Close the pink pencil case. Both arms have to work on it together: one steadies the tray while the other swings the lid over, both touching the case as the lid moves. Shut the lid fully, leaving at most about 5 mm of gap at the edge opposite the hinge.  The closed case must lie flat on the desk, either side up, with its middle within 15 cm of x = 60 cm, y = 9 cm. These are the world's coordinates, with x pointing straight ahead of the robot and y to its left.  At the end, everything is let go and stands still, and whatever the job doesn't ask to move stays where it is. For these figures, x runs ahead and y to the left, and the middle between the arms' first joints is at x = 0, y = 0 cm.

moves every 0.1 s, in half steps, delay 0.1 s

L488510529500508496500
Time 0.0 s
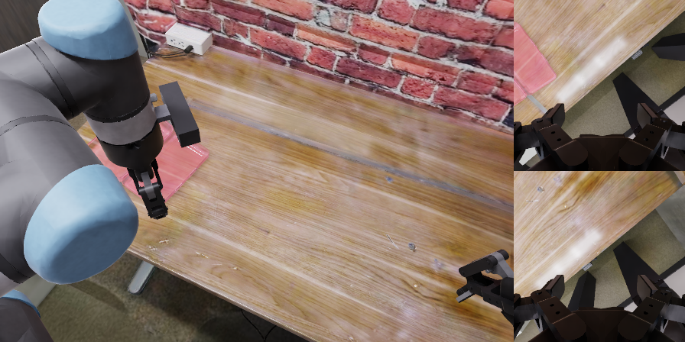C555 R576626274497600500542501409085 L464628326498600500540501408085

L479518559499514492500
L463534601499526487500
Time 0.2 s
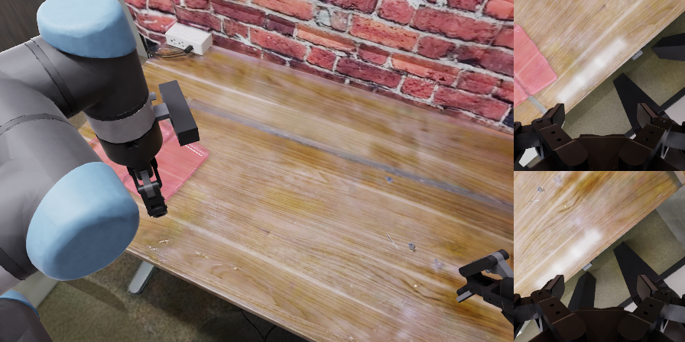C555 R576626274497600500542501409085 L463628328499600500538500408085

L456540621498530486500
L449546635497536484500
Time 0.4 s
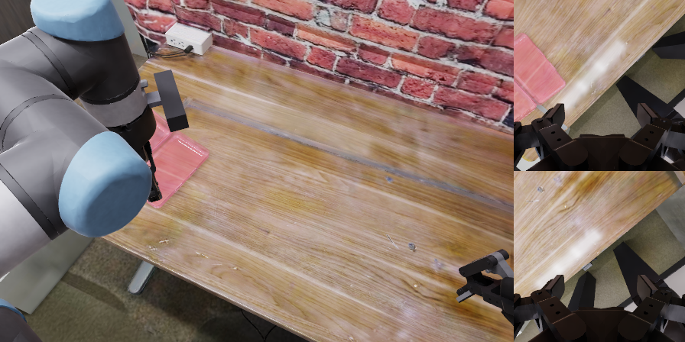C555 R576626274497600500542501409085 L460631337503600500531499405085

L449546635497534484500
L451548634497536484500
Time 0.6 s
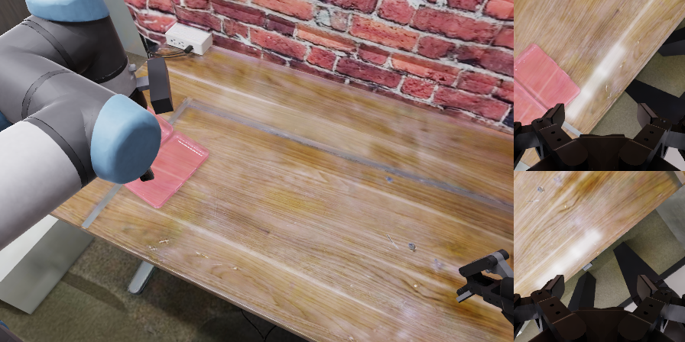C555 R576626274497600500542501409085 L456635350508600498520497402085

L451548634497534484500
L451550634497536484500
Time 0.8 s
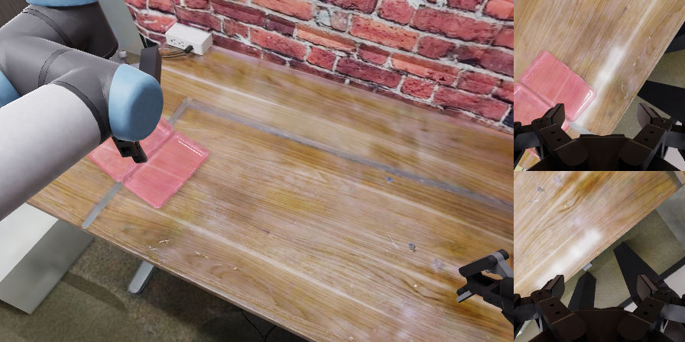C555 R576626274497600500542501409085 L451639362513599497509496400085

L451550634497534484500
L452552631497534482500
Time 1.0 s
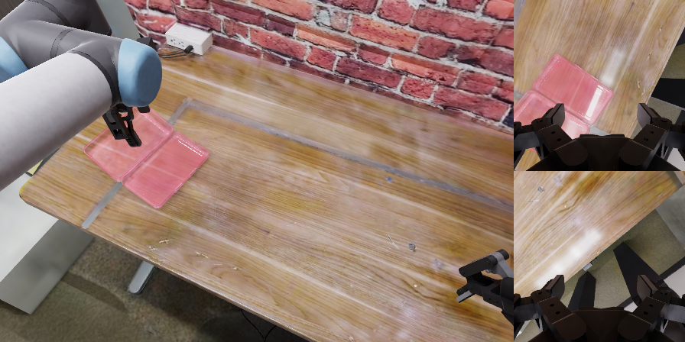C555 R576626274497600500542501409085 L447643374518598494498495400085

L452554633497534482500
L452558631497536482500
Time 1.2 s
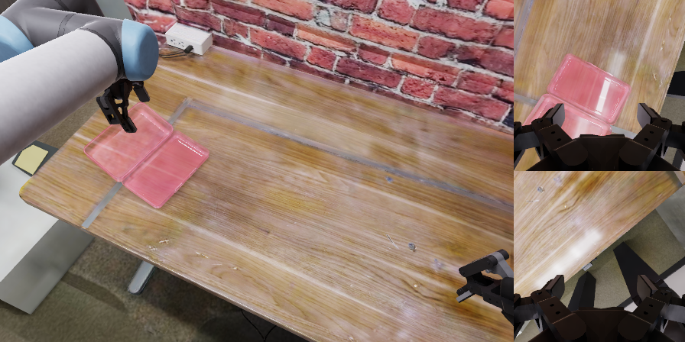C555 R576626274497600500542501409085 L443648386522597492487494401085

L454560631497536484500
L455562628497534484500
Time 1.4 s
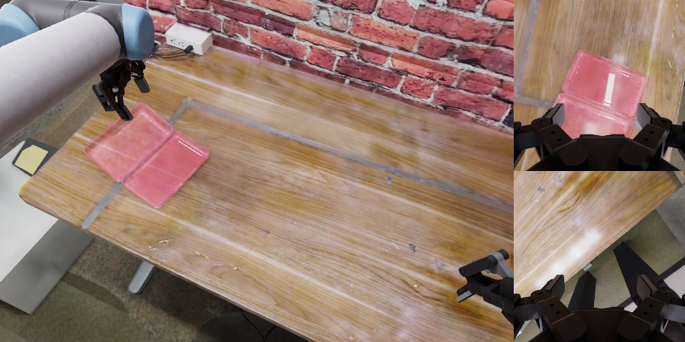C555 R576626274497600500542501409085 L439652398527596488475495403085

L456566627497534484500
L459576622497534482500
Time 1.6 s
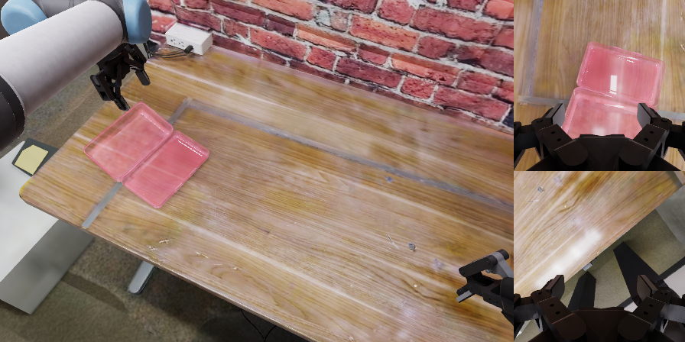C555 R576626274497600500542501409085 L435658410530594485465496406085

L461584619497534482500
L475582585498528486500
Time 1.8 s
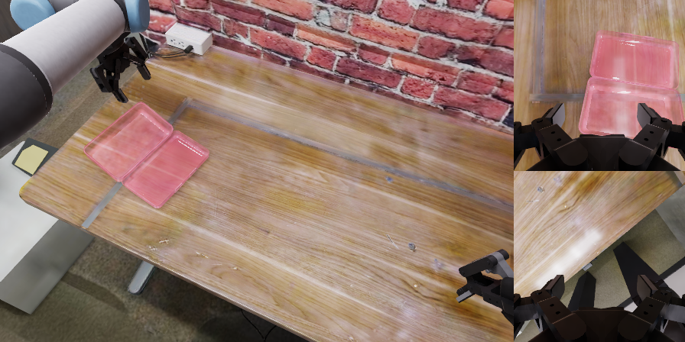C555 R576626274497600500542501409085 L431664421533592481455498411085

L488574553498522490500
L498546516498512494500
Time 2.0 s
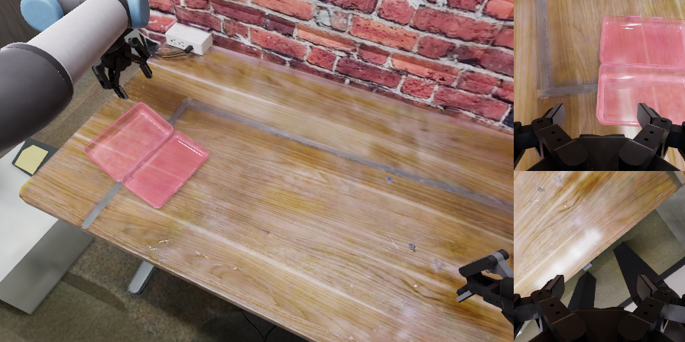C555 R576626274497600500542501409085 L429671429535591478447500415085

L499524507497506497500
L499506498
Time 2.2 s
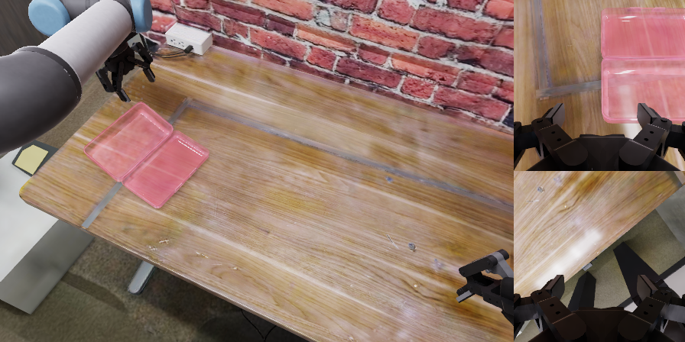C555 R576626274497600500542501409085 L429675431536590476444500417085

L499504498
L498504496
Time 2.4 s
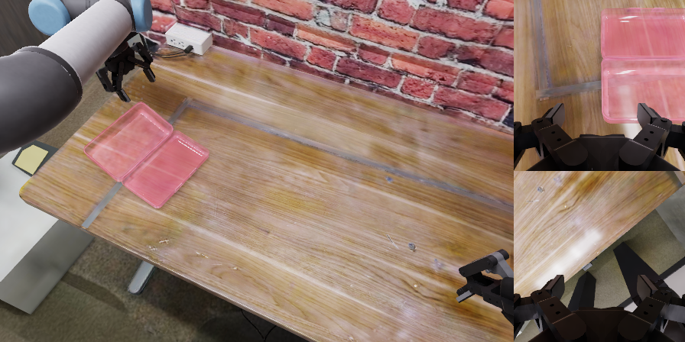C555 R576626274497600500542501409085 L429675431536590475444500417085

L498504496
L498504496
L500504496
L500504496
L499502498
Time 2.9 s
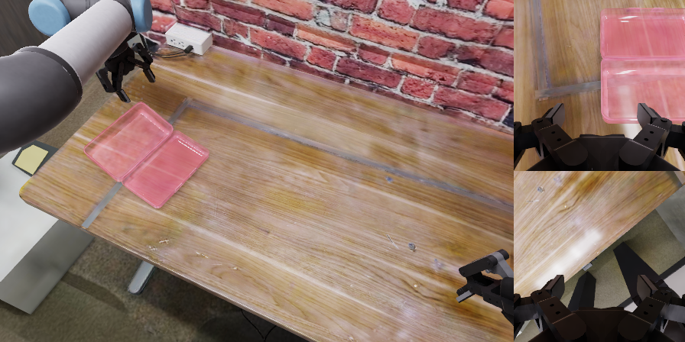C555 R576626274497600500542501409085 L429675431536590475444500417085

hold
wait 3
R496508515500504504500 L507526491500500500460
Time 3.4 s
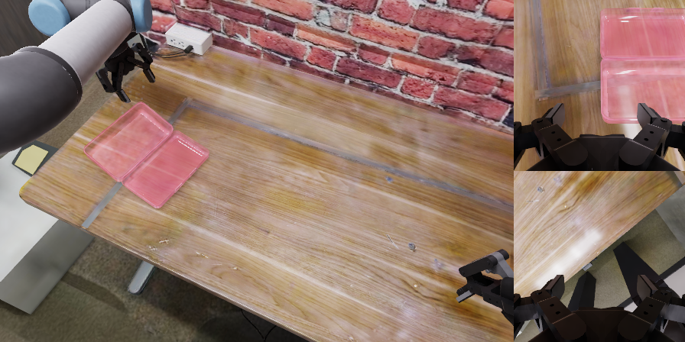C555 R576626274497600500542501409085 L429675431536590475444500417085

R490514528501508508500 L514548483500500500460
R482524549502516514500 L520560481500500500460
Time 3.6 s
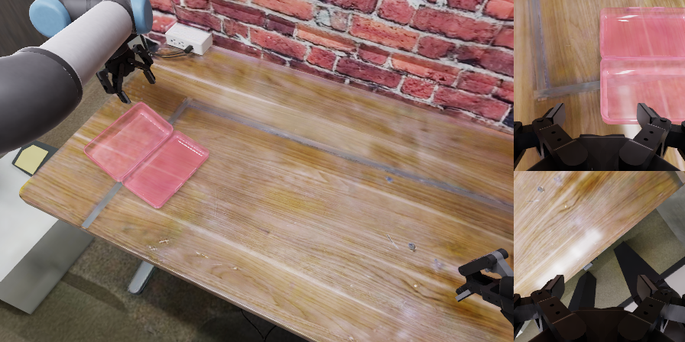C555 R576627275496600500540502409085 L429677430536590475444500417077

R478528560503518516500 L522552484500500500460
R477532568502520519500 L519540488500500500474
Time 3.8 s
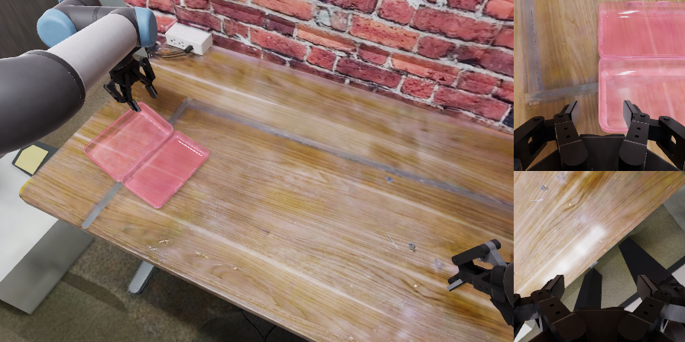C555 R574629279491600501536504407085 L431683428536590475444500417049

R477532568502520519500 L517532488500500500483
R476534567502520519500 L510518493500500500467
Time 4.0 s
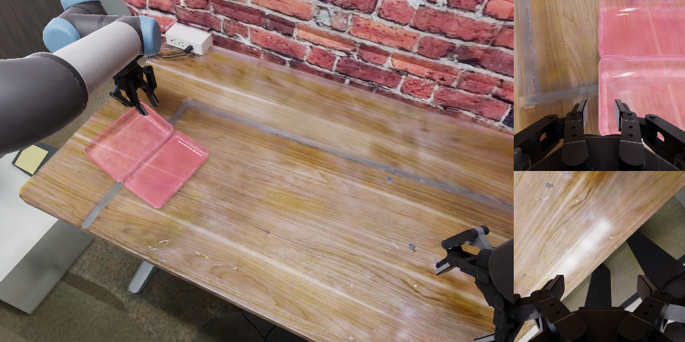C555 R572632285485599502530506405085 L432686427536590475444500417030

R476534567502520519500 L506510498500500500472
R476534567501520517500 L503502501500500500473
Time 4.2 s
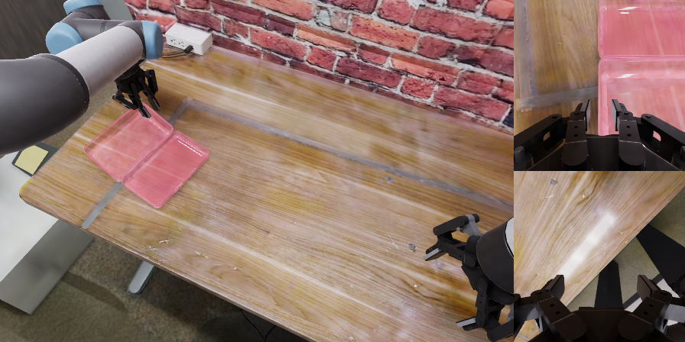C555 R570635291480598503523508403085 L433688427536590475444500417019

R476534567502520519500 L502502499500500500488
R475536565502520519500 L517504495496500495493
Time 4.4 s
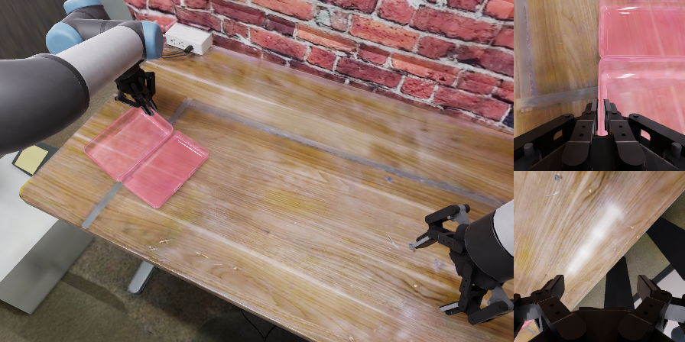C555 R568638297475597505516509402085 L433688427536590475444500417007

R475538565502520519500 L533506490494500492493
R475538565501522517500 L561510480489500485493
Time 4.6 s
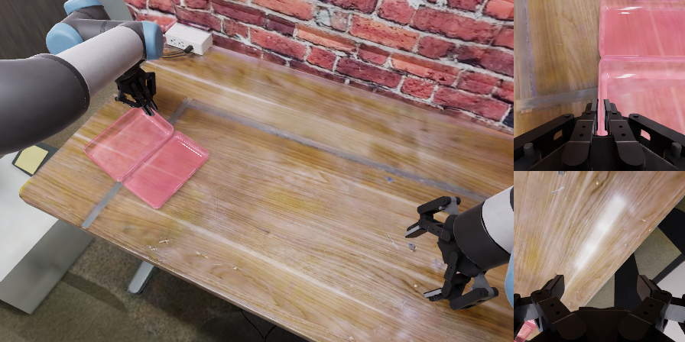C555 R566642302469595507510511401085 L434688426537589474444500417007

R475540565502520519500 L577514476488500483493
R477540562502520519500 L590516471485502480493
